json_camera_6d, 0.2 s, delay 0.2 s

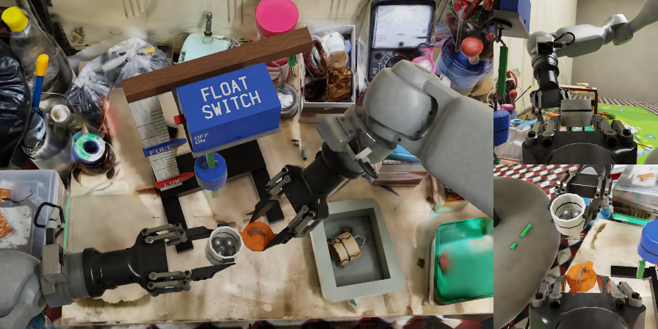R 21 102 997, -60 62 51, -45 -79 42, 45. L -32 117 927, 98 -17 4, 17 88 -44, 46. Camera 1148, 0 -36 -93
{"right": {"position": [0.021, 0.102, 0.997], "rotation": [-0.659, -0.022, -0.752, -0.453, -0.787, 0.419], "gripper": 0.045}, "left": {"position": [-0.032, 0.117, 0.927], "rotation": [-0.042, -0.435, -0.899, 0.172, 0.884, -0.435], "gripper": 0.046}}

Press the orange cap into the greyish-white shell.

{"right": {"position": [0.029, 0.076, 0.940], "rotation": [-0.695, -0.173, -0.698, -0.271, -0.836, 0.477], "gripper": 0.000}, "left": {"position": [-0.033, 0.118, 0.928], "rotation": [-0.041, -0.439, -0.898, 0.173, 0.882, -0.439], "gripper": 0.001}}
